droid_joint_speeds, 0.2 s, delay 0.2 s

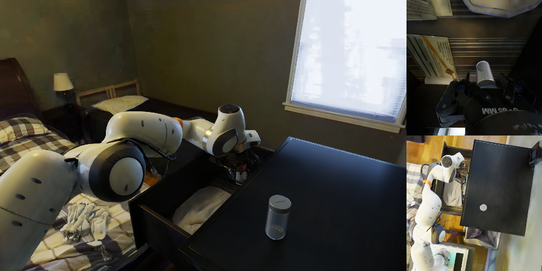R joints 10 56 -19 -59 20 133 -9, 863 -12 -148, 34 0 -94, 1 100 0, 83. Camera 108 -400 438, 71 55 -44, 61 -79 -1

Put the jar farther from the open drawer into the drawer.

[0.09, -0.41, -0.12, -0.08, -0.05, -0.35, 0.01, 0.00]
